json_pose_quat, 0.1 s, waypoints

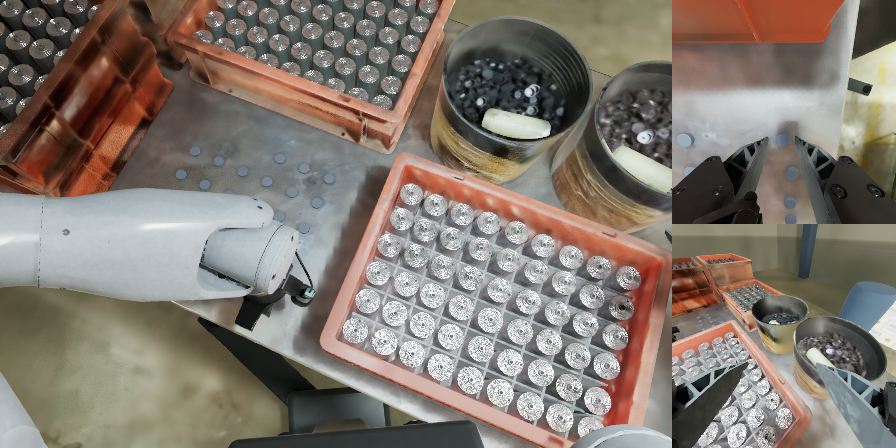R 251 -413 278, 78 28 -56, 35 -94 1, 78. L 262 99 21, 0 0 -100, -89 47 0, 32. Camera 102 7 793, 33 -2 -95, -8 -100 0
{"right": {"position": [0.251, -0.413, 0.278], "rotation": [0.078, -0.870, -0.161, -0.460], "gripper": 0.078}, "left": {"position": [0.262, 0.099, 0.021], "rotation": [0.001, -0.517, 0.856, -0.001], "gripper": 0.032}}

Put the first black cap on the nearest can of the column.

{"left": {"position": [0.262, 0.099, 0.014], "rotation": [-0.004, -0.520, 0.854, -0.001], "gripper": 0.030}}
